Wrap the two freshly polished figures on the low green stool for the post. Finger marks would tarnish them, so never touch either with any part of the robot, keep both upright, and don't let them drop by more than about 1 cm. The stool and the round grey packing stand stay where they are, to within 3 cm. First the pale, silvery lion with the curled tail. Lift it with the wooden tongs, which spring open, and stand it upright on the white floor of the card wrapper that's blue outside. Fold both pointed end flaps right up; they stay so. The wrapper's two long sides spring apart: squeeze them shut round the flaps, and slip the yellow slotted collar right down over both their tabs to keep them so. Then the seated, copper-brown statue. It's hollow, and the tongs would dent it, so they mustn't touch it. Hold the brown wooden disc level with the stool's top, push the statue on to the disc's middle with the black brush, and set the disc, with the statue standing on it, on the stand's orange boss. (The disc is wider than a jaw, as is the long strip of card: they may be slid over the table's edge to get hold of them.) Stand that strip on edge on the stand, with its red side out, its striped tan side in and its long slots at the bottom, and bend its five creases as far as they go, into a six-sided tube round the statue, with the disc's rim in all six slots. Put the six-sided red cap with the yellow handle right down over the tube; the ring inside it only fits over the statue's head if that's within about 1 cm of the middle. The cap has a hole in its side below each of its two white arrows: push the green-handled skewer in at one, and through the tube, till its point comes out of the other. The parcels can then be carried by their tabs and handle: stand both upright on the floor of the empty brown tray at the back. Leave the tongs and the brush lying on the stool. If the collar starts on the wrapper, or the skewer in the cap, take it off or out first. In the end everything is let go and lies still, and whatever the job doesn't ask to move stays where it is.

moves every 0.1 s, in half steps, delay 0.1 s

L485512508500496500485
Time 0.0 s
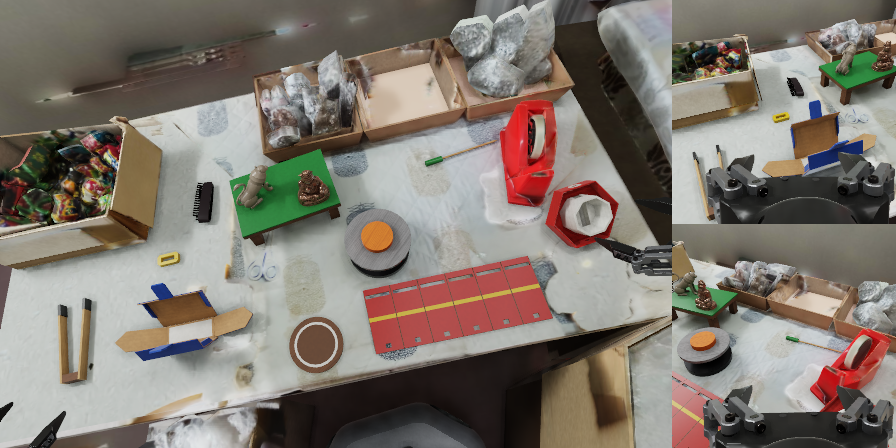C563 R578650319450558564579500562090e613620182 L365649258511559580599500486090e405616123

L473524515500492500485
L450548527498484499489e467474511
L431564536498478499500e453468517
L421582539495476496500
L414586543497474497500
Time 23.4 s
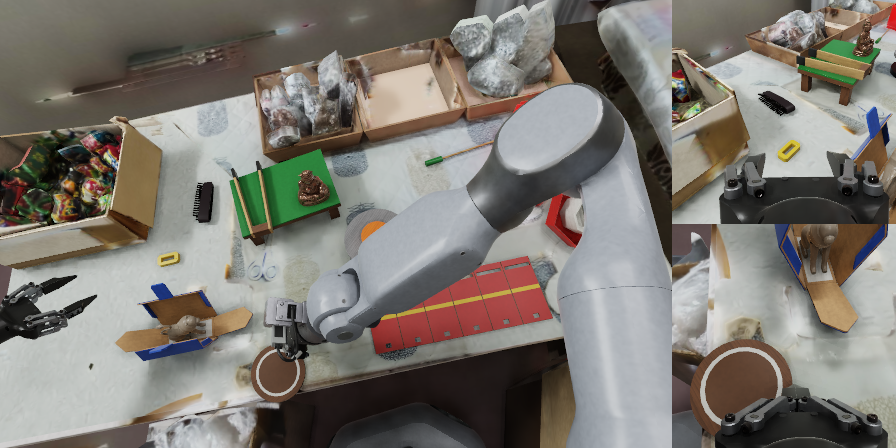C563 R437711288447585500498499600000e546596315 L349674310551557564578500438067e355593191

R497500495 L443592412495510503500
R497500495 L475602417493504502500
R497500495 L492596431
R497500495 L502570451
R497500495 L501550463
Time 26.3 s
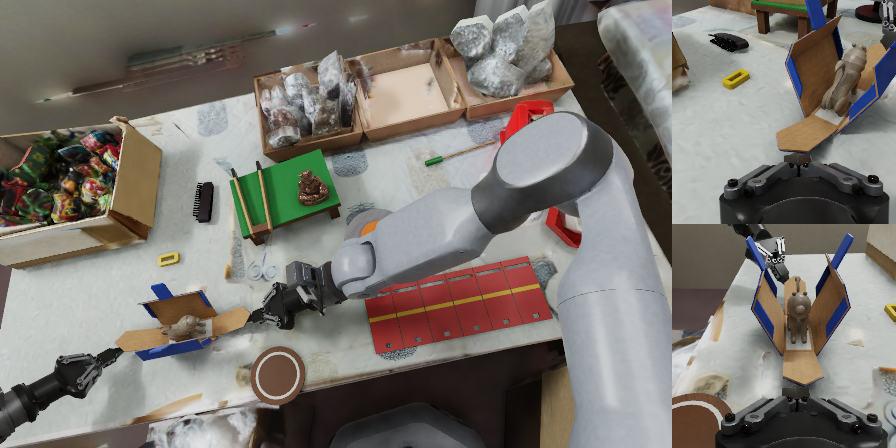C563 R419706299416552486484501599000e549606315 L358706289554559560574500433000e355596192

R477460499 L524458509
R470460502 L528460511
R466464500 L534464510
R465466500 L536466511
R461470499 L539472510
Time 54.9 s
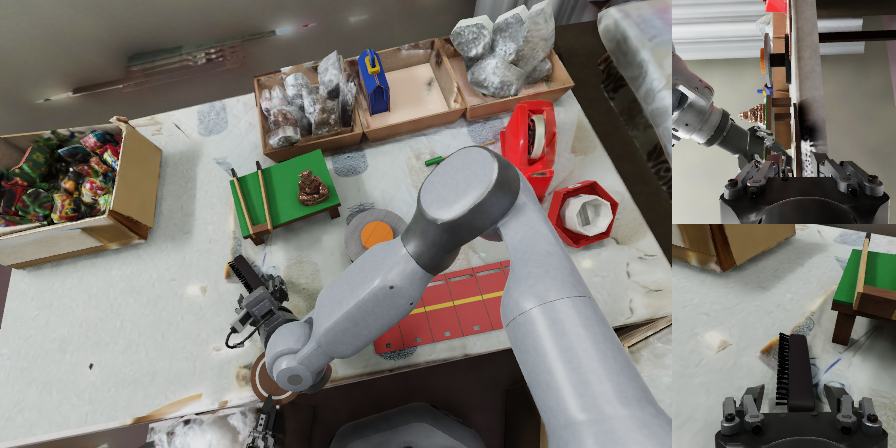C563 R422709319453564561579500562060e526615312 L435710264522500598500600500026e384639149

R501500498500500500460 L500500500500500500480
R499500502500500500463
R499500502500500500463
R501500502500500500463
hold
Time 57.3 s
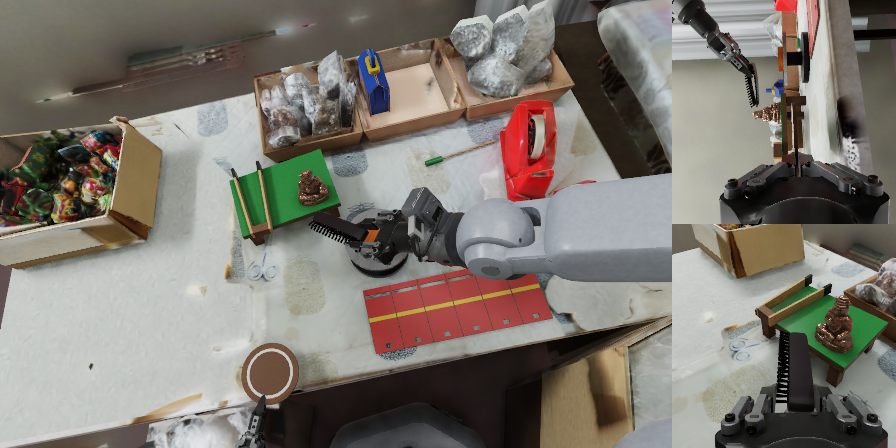C563 R481677332431564534545501589038e605584286 L435696265521500598499600500004e378630150

R583504615502472499490 L548442583502494499497e537544482
R559504630504466499490 L555474602502492499497
R523508638504462499490e420500587 L556492613502490499497
R495510643502462499490e391518607 L560492612504490499497e589622516
R471510639504462499490 L561494610504490499497e601620524
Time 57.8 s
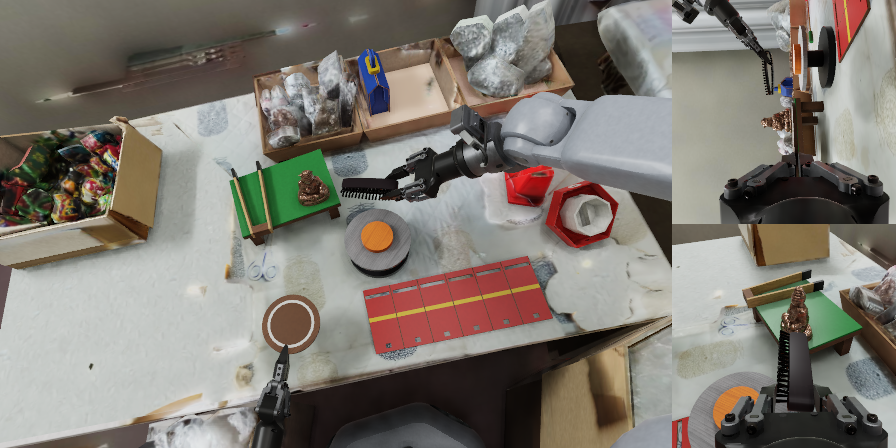C563 R493679357423564509513502599038e599584291 L448688287515501599499600499004e388644151

R463510637504466499490 L557500609501492498497
R449516602505476497490 L553502608501492498497
R435518570505488497490 L550502605502492499497e597588560
R427520528502494501490 L529510592e585566551
R423520506 L501518582
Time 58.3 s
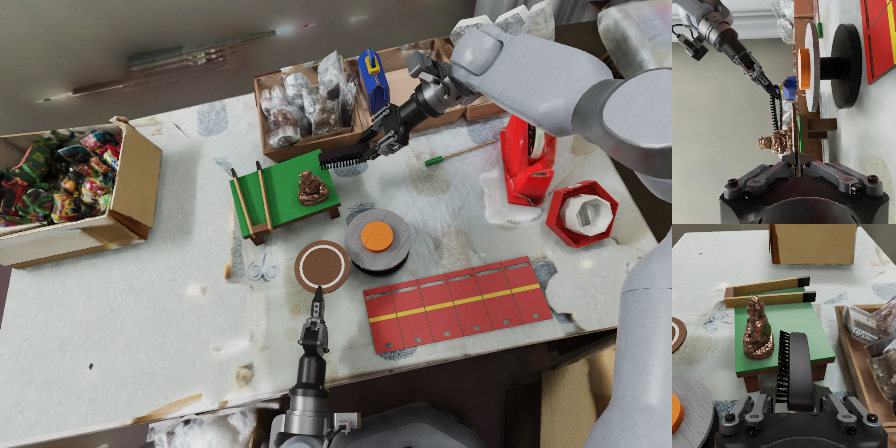C563 R480682379424564491489501599038e568594311 L462688313509500600500600500004e410669162

R439516496 L481518563
R450510493 L484514547
R475504499 L491510524e517510511
R489502501 L495504509e516506501
R497500503
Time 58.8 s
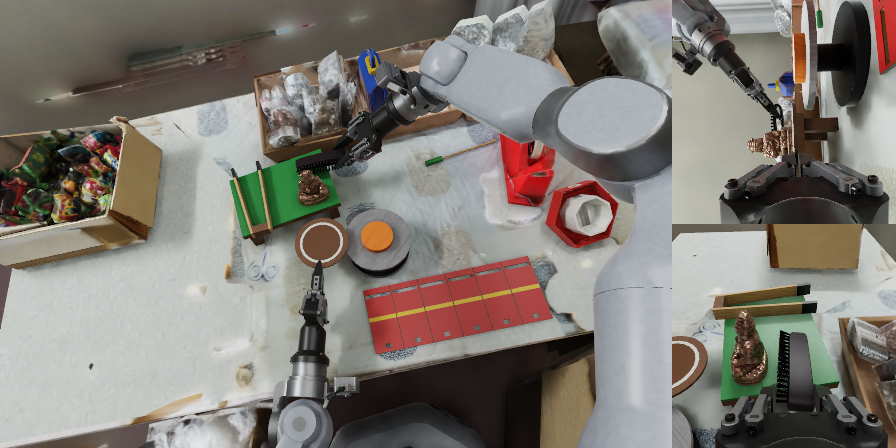C563 R469685379424564491488500599038e560597313 L461691325508499600500600501004e416675170

R496500501
R494498498
R494498498
R496498499
R496498499
R496498499
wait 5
R499514496 L498500506
R500528492501498502490 L498502512
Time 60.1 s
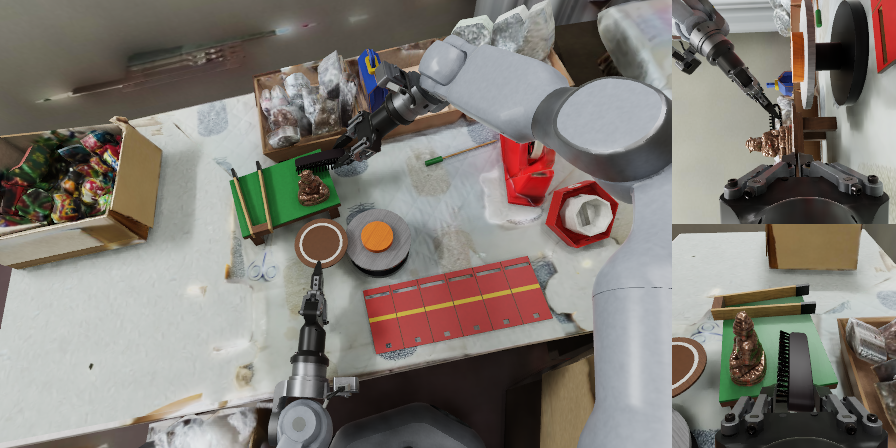C563 R468685379424564491488500599038e561597313 L460692325508500600500600500004e417676169

R504528478 L497502518
R507518475 L495502517
R507506483 L495502517
R506502495 L495502517
R506500502 L497500511
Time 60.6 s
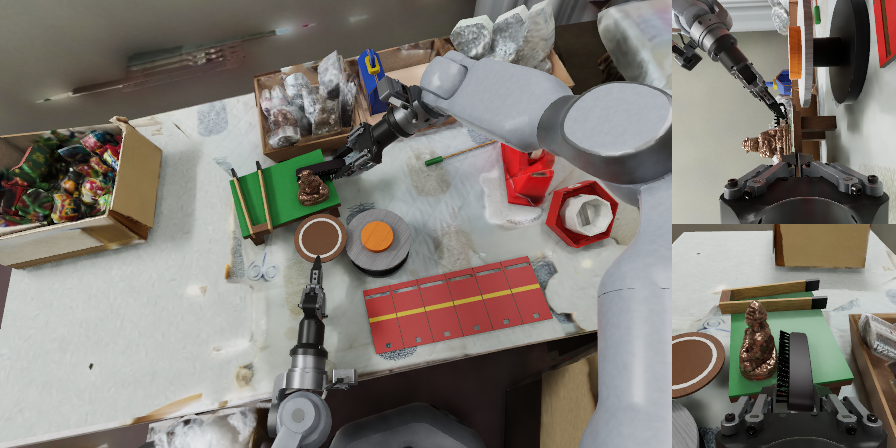C563 R468689375423563491487499599038e563598313 L460692329508500600500600500004e418677172

R506500502 L497500503
R506502502
R506502502
R506502502
R508502502
R508502502
R508502502
R506502502
R506502502
R504500501
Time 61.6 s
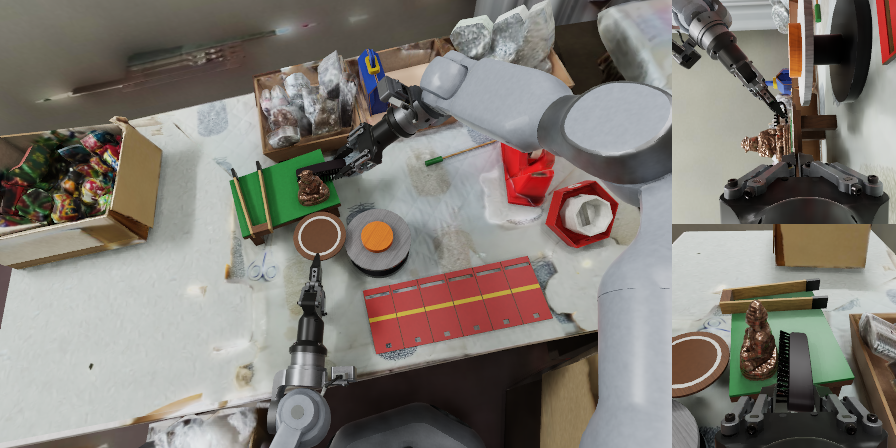C563 R468689375423563491487499599038e563598313 L459692329508500600500600500004e418677173

R504500501
R503500503
R503502503
R504502501 L500502500
R504502493
R505502485
R506500479
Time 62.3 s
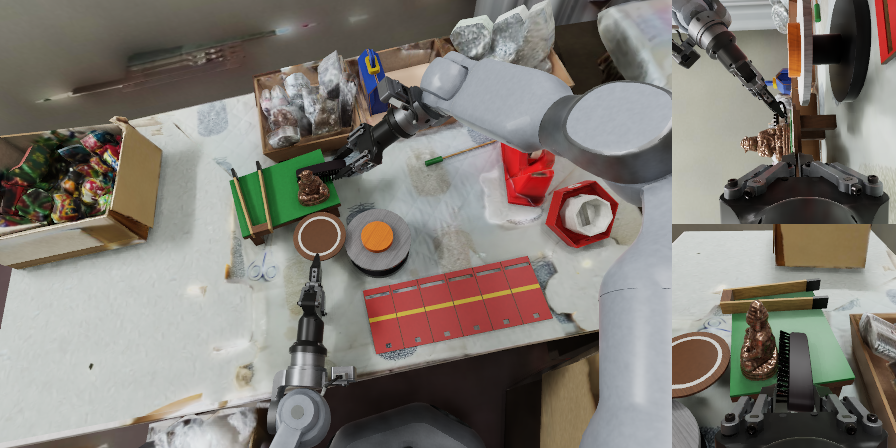C563 R468689374423563491488499599038e564598313 L459693329508500600500600500004e418677173

R506502473
R507502471
R507502471
R504502472
R504504472
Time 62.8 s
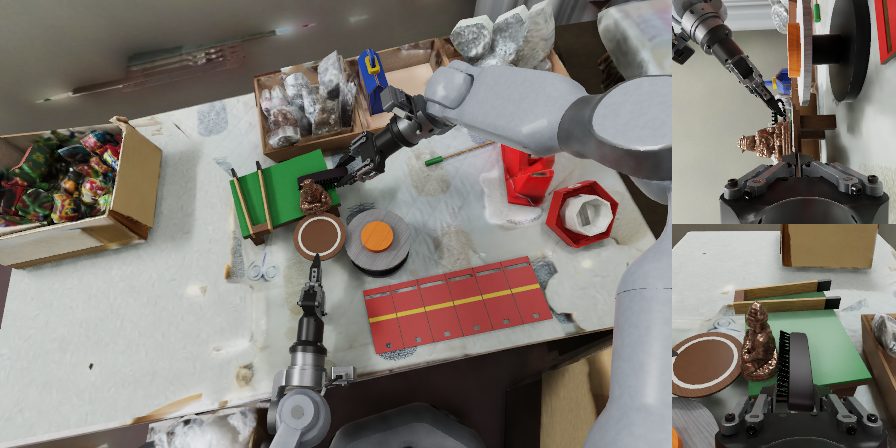C563 R469689369423563491488499599038e569595311 L459693329508500600500600500004e418677173

R505504470
R507504471
R507502471
R506502473
R506502473
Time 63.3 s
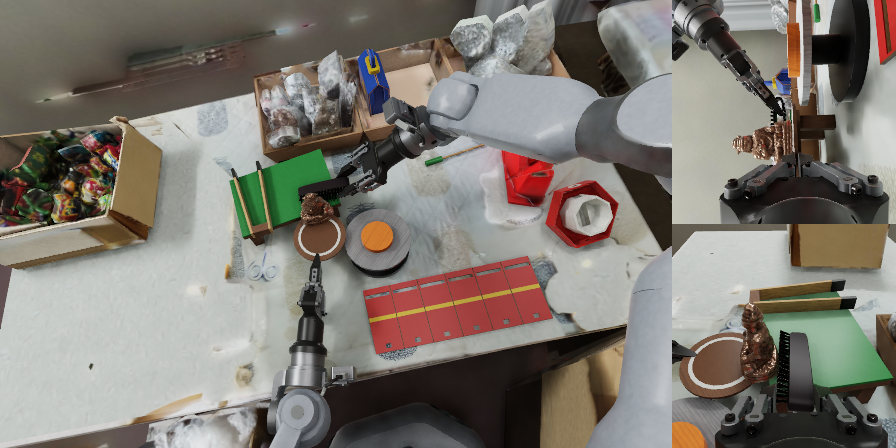C563 R470689363423563491488499599038e573592310 L459693329508500600500600500004e418677173

R506502473
R505504470
R504504472
R506502473
R506502473
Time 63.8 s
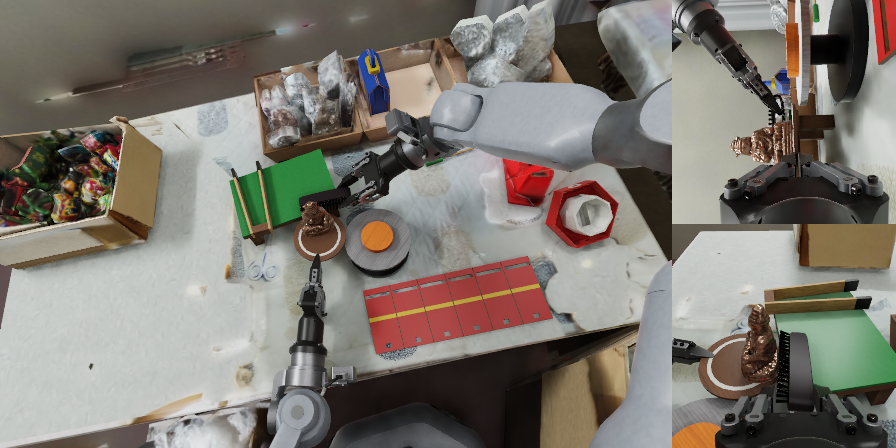C563 R470689357423563491488499599038e577590308 L459693329508500600500600500004e418677173

R506502473
R507502471
R506502475
R504504478
R504504487
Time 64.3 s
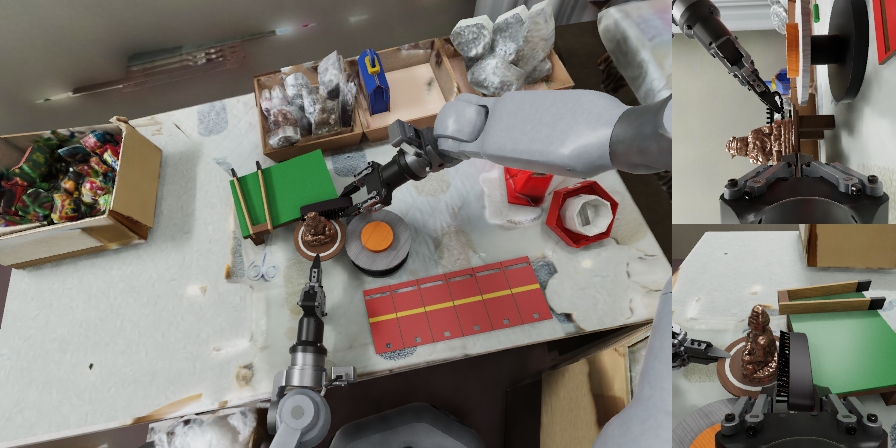C563 R471689351423563491488499599038e580589306 L459693329508500600500600500004e418677173

R504504493
R503502497
R504502499
R504502499
R504504499
R504504499
R504502499
R504502499
R504504499
R504504499
R504504499
R504504499
R502500515
R500494529
R486490548
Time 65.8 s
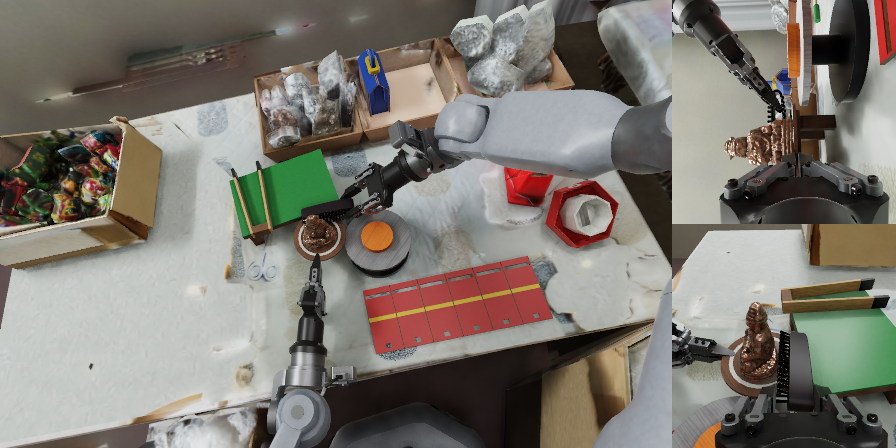C563 R472689351423563490487500599038e579589306 L459693329508500600500600500004e418677173

R476488558
R464494558
R457498554
R452502548 L504488493
R453500551 L507474485
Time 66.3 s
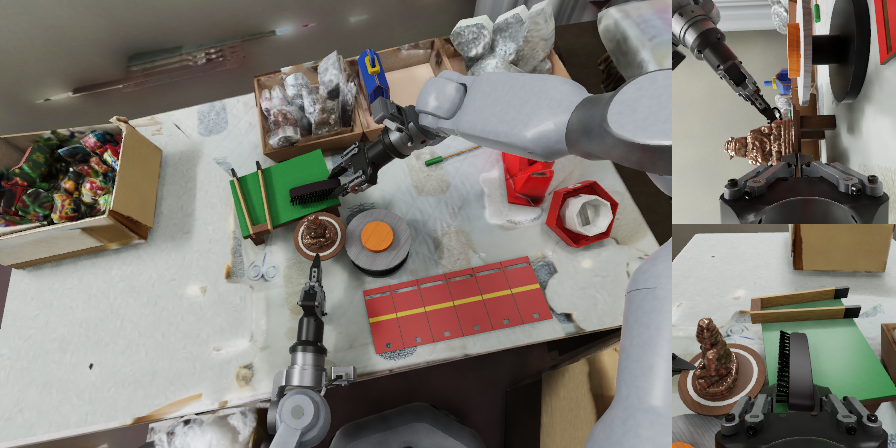C563 R464688363423563490487500599038e569592311 L459692329508500600500600500004e417677173

R459504546 L527472485500510500497
R463508541 L547480489500518500497
R480516525 L562490496500526500497
R492518512 L568496502498530499497
R499510504 L565500505498530501497
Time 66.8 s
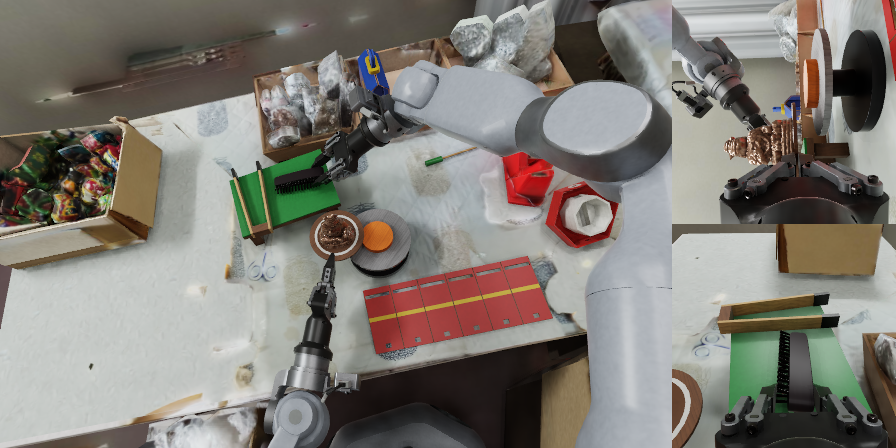C563 R456690371423563491487499599038e557598314 L470687327522499598500600500004e414676173

R498504501 L566500503500528500497
R498504499 L560506503500526500497
R498504499 L554512501499524502497
R498504499 L529518502499514502497
R498504499 L510522501
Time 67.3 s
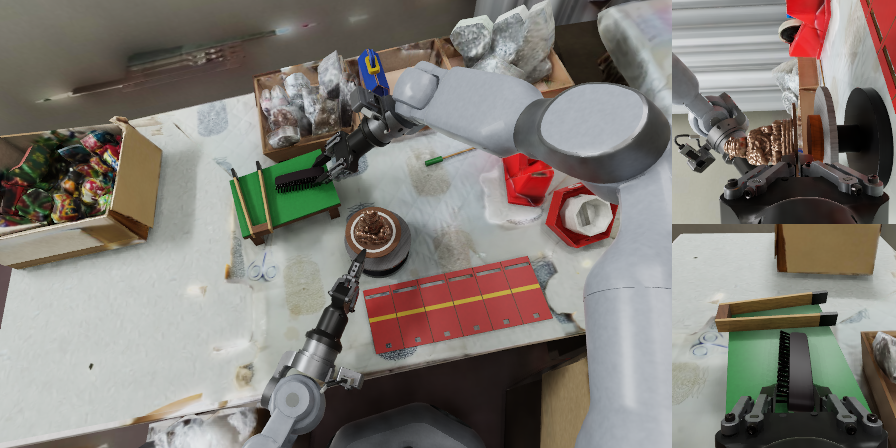C563 R456690372423563491487499599038e557598314 L484687328543499590500600501004e409676181

R498504499 L502524499
R498504499 L502520499
R499504498 L502512499
R501504498 L502508499
R501504498 L502504499
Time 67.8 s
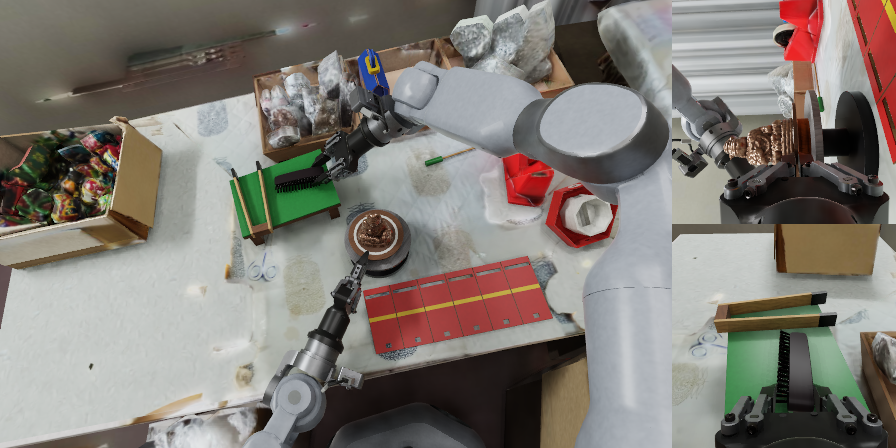C563 R456690372423563491488499599038e557599314 L485691328544500590500600501004e409677182

R501504498 L502504499
R501504498
R501504498
R501504498
R501504498
R501504498
R501504498
R501504498
R501504498
R501504498
R501504498500500500523 L500500500500500500514
R501504498500500500523 L500500500500500500508
R501504498500498500521 L500500500498500499506
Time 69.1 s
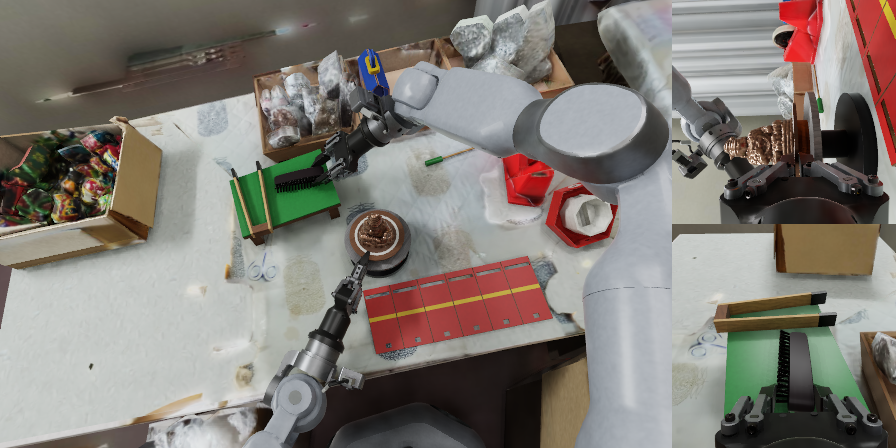C563 R456691372423563491488499599047e557599314 L485691328544500590500600501008e409677182

R500496500500498500506
R499494502
R499494502 L498504499
R499494502 L498504499
R510476503
R520460504
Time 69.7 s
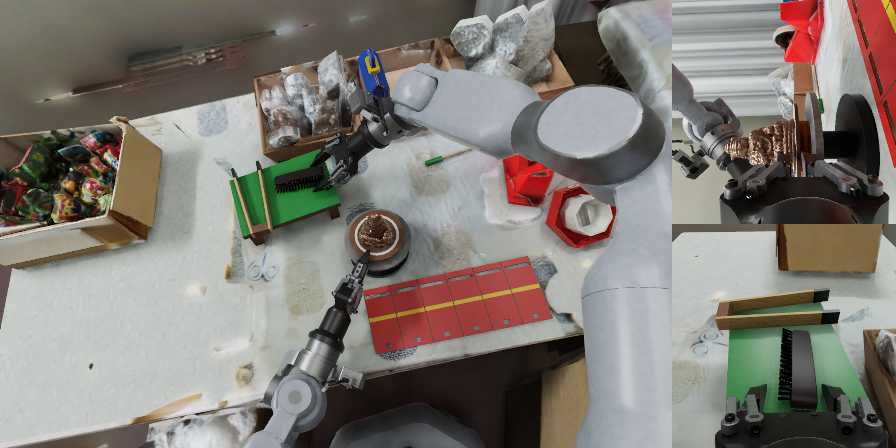C563 R456691371423563490487500599060e558598314 L486691328544500590500600500012e409677182

R544436507 L491504487
R560426503 L483502472
R590442500503500497500 L478502462
R614468488502500492500 L477498460
R631490481501500490500 L467498457490496484500
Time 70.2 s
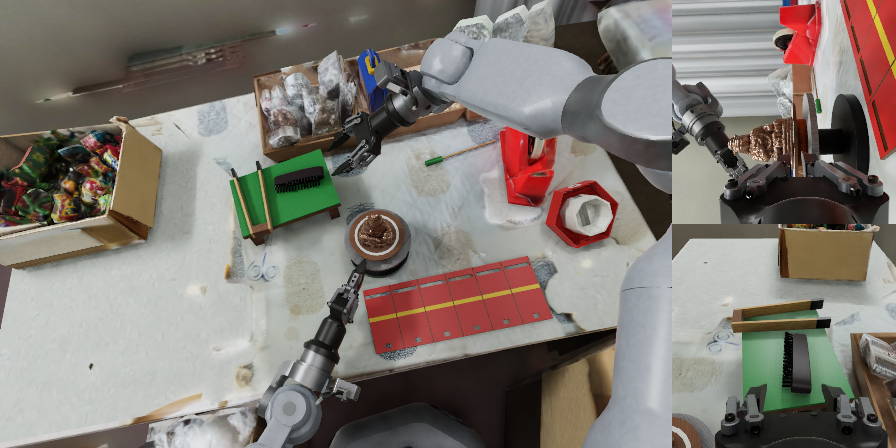C563 R472678372424565491487499599060e569589310 L483691322545500589500600500012e407674177

R629492480501498490500 L459496454480494469500
R627494480501498490500 L451492448472492454500
R629494480501500490500e578492455 L443490445464490445500
R629500474501500490500e580496449 L440490442460490440500
R624500468502500492500 L439486440460490440500
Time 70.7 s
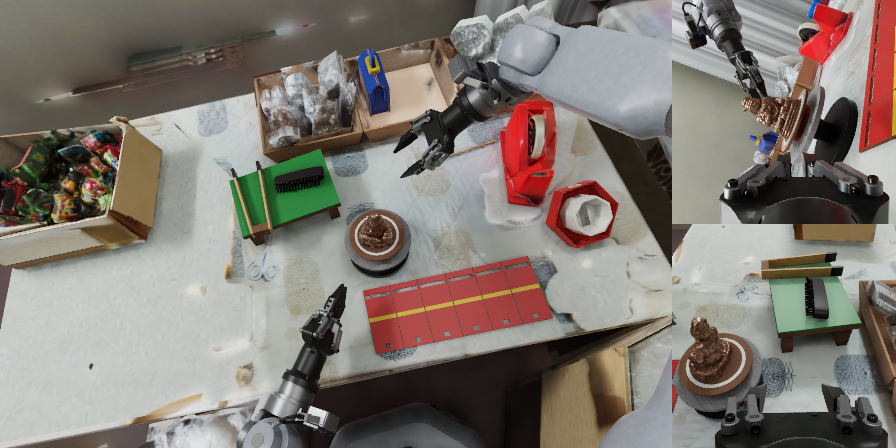C563 R506678367432573491486500599060e589584300 L471691310540507591538589477012e403665162

R613512450503498490500 L437488439460488440500
R609526437502500488500 L437488439460488440500e486434429
R589540418500498487500 L439488440460490440500
R576546408502498488500 L436488441461488440500
R560554397501498490500 L439492440466486440500
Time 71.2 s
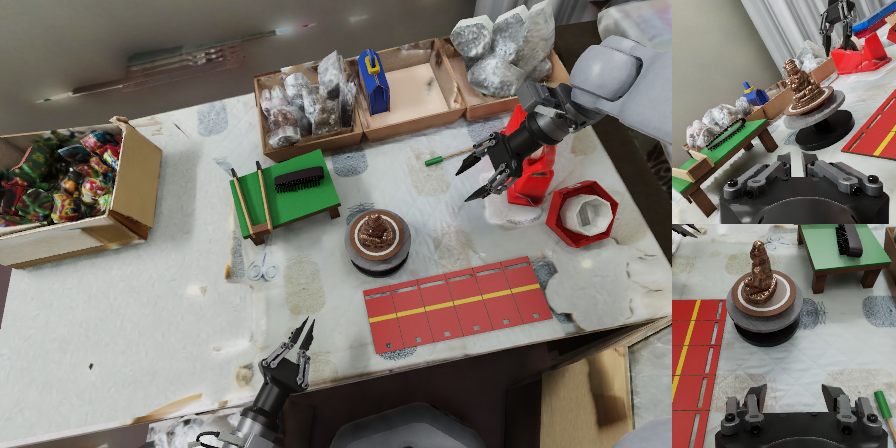C563 R534685352441580492485499599060e607583284 L456689295539519590581539457012e398649144

R549556392501498490500 L442496437468486438500
R540556395499498489500 L445506433473484438500
R533550403500498492500 L447508432477480437500e520434447
R523534430 L448520428479476437500e539446447
R513522450501500498500 L448522430483472439500
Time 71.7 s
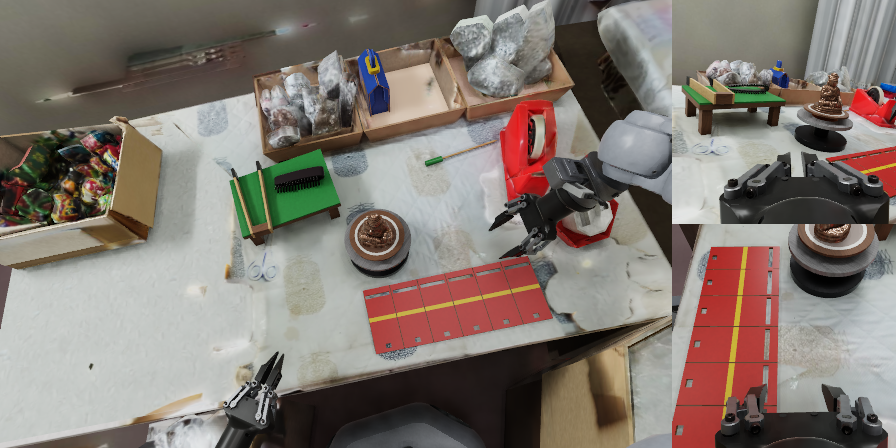C563 R548699328450586492484500599060e620588267 L443687278537518591591475468012e398631132

R504508480 L452528429487470438500
R498500493 L457530427489468438500
R498496501 L460532425489466438500
L464530426489468438500
L465530427489468438500
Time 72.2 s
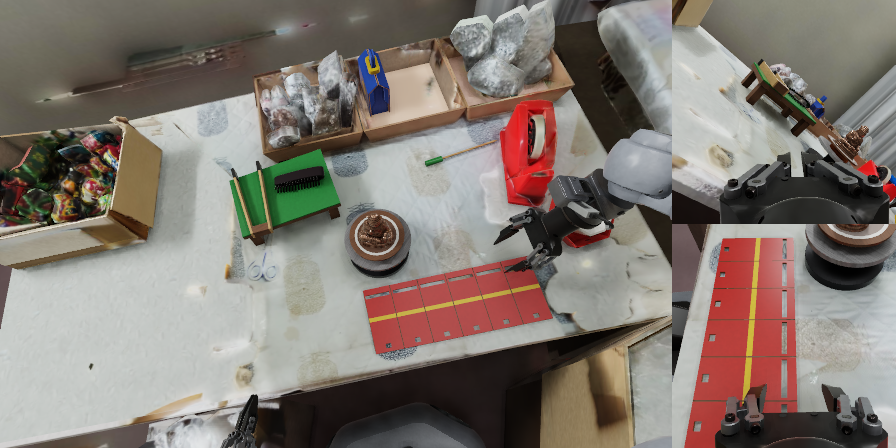C563 R549701324450587492484500599060e622591262 L431691261518509598566425495012e409622123

L465530427489468438500e556472473
L469532428494468438500e560478474
L467532430495466440500
L484556447506468452500
L502574467517468465500
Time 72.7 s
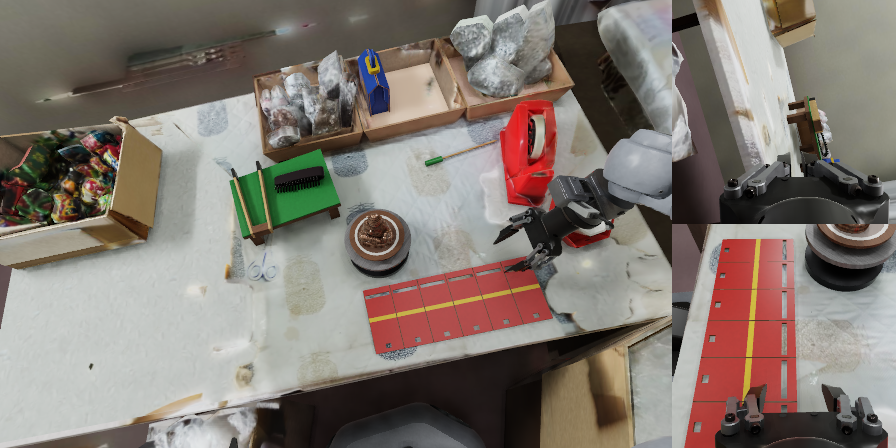C563 R549701324450586492484500599060e622591261 L422698245493509599515402510012e422618117

L508574486517476478500
L510558495514484489500
L505532497506492495500
L504516499
hold
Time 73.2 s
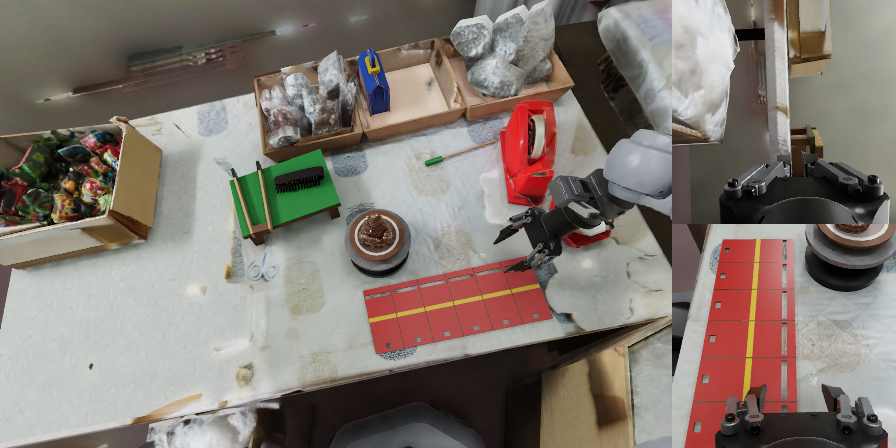C563 R549701324450586492484500599060e622591262 L423710242478500598500400500012e435633120

hold
hold
R490512499500500500460
R482522497500500500460
R476532489498498499469
R477534487498498499488
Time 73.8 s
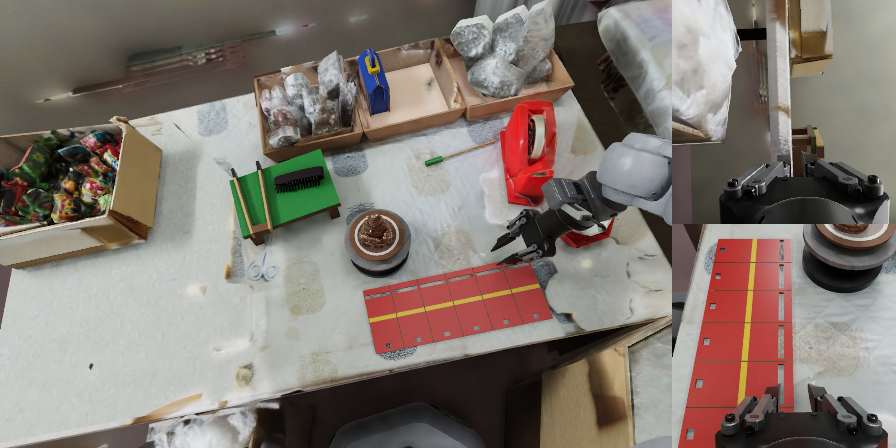C563 R546703324450586493484499599025e621590264 L423710242478500598500400500012e435633120

R483530489
R490528491
R493526494
R497524495
R499514498
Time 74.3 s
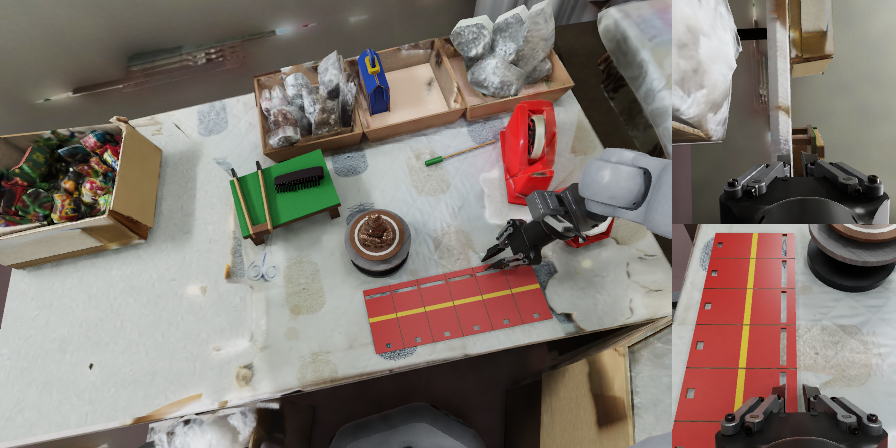C563 R542709323450586493483499599018e618589269 L424710242478501598500400500012e435633120

R501508498
R502504499
R502504499
hold
R502504499
R501504498
R501504498
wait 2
R501504498
R502506499
R502504499
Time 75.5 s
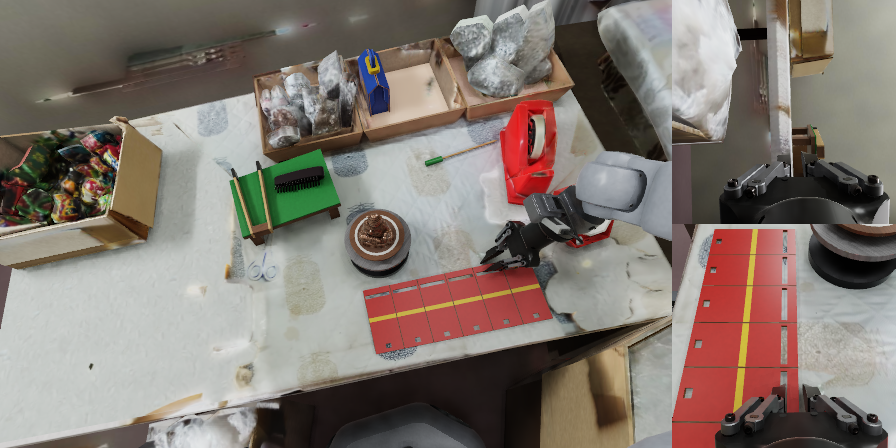C563 R542711323450586492483499599018e618589271 L424710242478501598500400500012e435633120

R502504499
R502504499
R502504499
R502504499
R502504499
R501504498
R501504498
R502504499
R503504497
R503504497
R503504497
R503504497
R503504497498502499483
R503504497498502499483
R503502497498500499490
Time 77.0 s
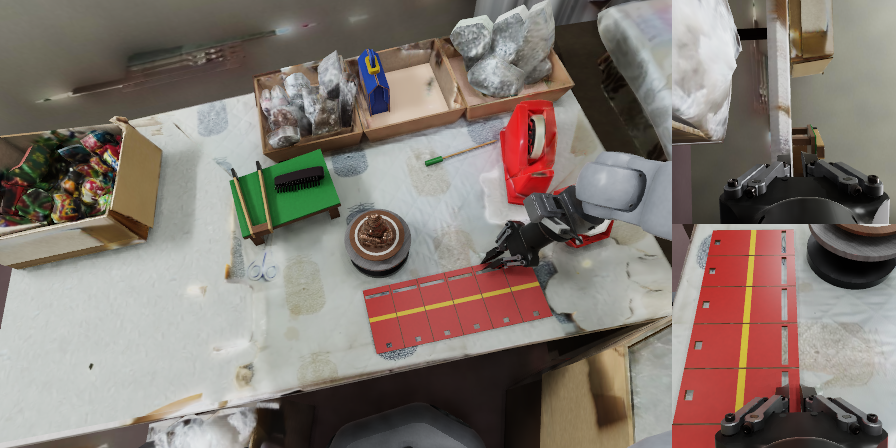C563 R542711323450586492484499599011e618589271 L424710242478501598500400500012e435633120

R503502497499500498490
R503502497501500498490
R503502497
R503502497
R503502497
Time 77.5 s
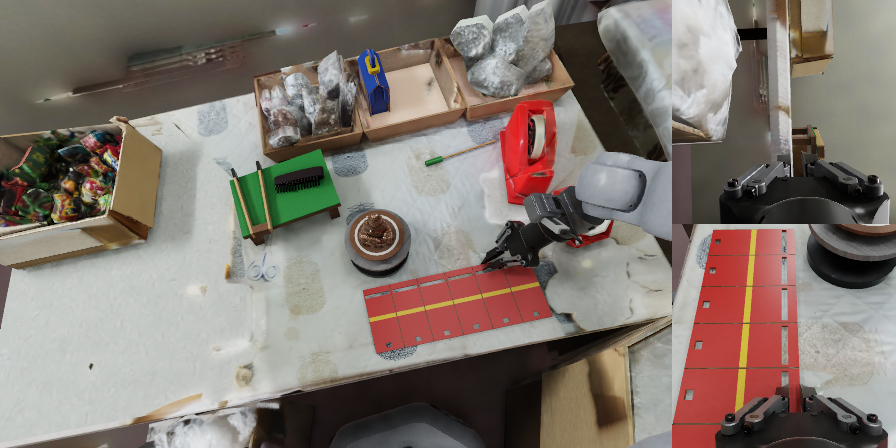C563 R542711323450586493484499599011e618589271 L424710242478501598500400500012e435633120

R503502497
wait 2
R489502488
R478500477
R463498464
R456498458
R446496457
R442496458
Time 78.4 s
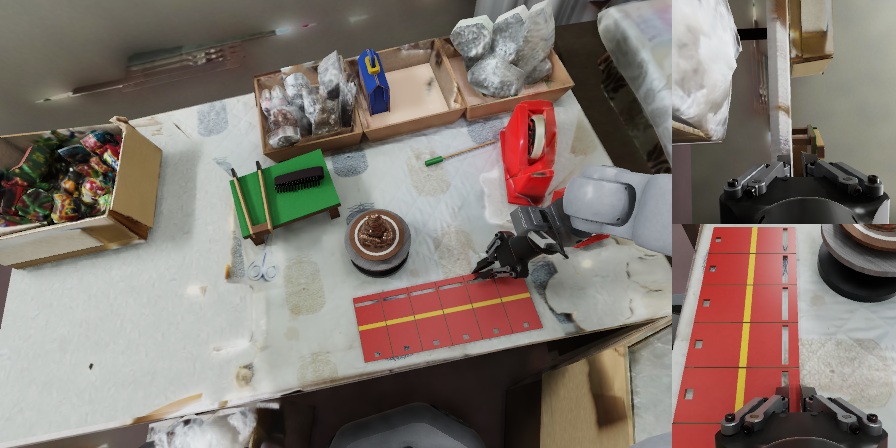C563 R536711317451587493485499599011e618589270 L424710242478501598500400500012e435633120

R430496462
R500500500500500500490
R500500500500500500490
R508502528504510499490
R498500522504508499490
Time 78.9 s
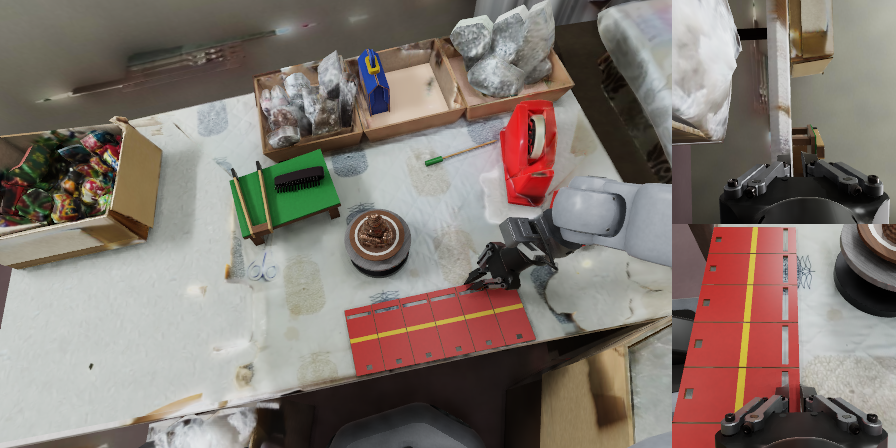C563 R532711313451587492484500599012e618589270 L424710242478501598500400500012e435633120

R512500516
R524500511
R517500511
R508500509
R504500507
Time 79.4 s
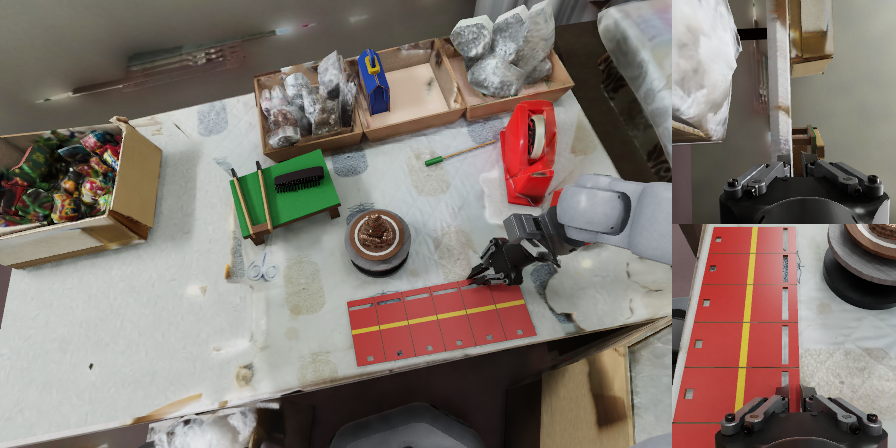C563 R534711315451587494486499599012e619590269 L424710242478501598500400500012e435633120

R503500505
R503500505
R503500505
R503492505
R505484506
R501484504
R493490502
R491494502
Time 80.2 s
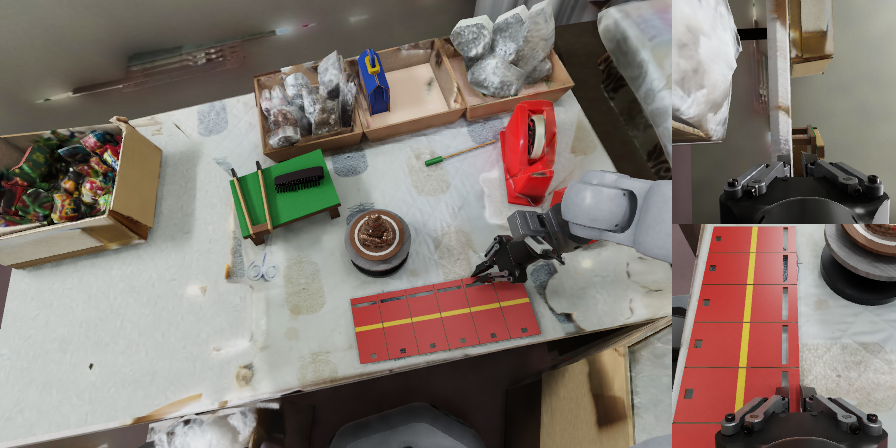C563 R536710316452588495487499599012e620590267 L424710242478501598500400500012e435633120

R493494502
R493494502
R493494502
R493494502
R493494502
R493494502
R495494503
R497496503
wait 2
